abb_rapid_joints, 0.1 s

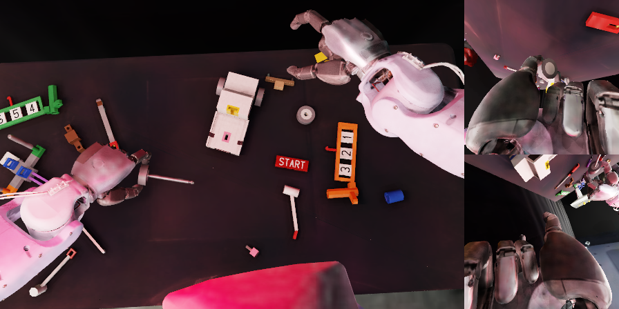R joints 109 -53 -30 95 -64 -20 -9, 565 -137 255, 32 56 -76, -95 21 -24, 67, tips -60 -51 201, -58 -131 203, -28 -75 101, -8 -76 93, 11 -84 84. L joints 105 -67 -45 106 -102 -16 -1, 395 203 101, 5 -25 -97, 94 -32 13, 41, tips -51 70 197, -50 123 196, -28 79 96, -7 80 91, 12 87 82. Camera 240 24 946, 20 -2 -98, -11 -99 0
T_ROB_R: MoveAbsJ [108.6,-53.4,-29.8,94.6,-64.0,-19.9,-9.1], vmax, fine, tool0;
T_ROB_R: g_MoveTo 67.0;
T_ROB_R: Set_thumb [-59.7,-50.7,201.2];
T_ROB_R: Set_index [-57.9,-131.2,202.9];
T_ROB_R: Set_middle [-28.2,-74.6,100.9];
T_ROB_R: Set_ring [-8.3,-75.7,92.6];
T_ROB_R: Set_little [11.3,-83.9,83.7];
T_ROB_L: MoveAbsJ [104.8,-66.9,-45.0,106.3,-102.0,-15.6,-0.7], vmax, fine, tool0;
T_ROB_L: g_MoveTo 40.9;
T_ROB_L: Set_thumb [-50.7,70.4,196.9];
T_ROB_L: Set_index [-49.8,122.8,196.5];
T_ROB_L: Set_middle [-27.7,78.9,96.4];
T_ROB_L: Set_ring [-6.9,80.2,90.8];
T_ROB_L: Set_little [12.4,86.7,82.2];

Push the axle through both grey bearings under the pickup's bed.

T_ROB_R: MoveAbsJ [107.2,-52.5,-30.2,95.4,-64.4,-22.3,-10.6], vmax, fine, tool0;
T_ROB_R: g_MoveTo 64.1;
T_ROB_R: Set_thumb [-59.2,-51.9,201.2];
T_ROB_R: Set_index [-57.3,-129.7,202.9];
T_ROB_L: MoveAbsJ [103.5,-64.4,-44.3,103.4,-100.8,-17.3,0.4], vmax, fine, tool0;
T_ROB_L: g_MoveTo 0.0;
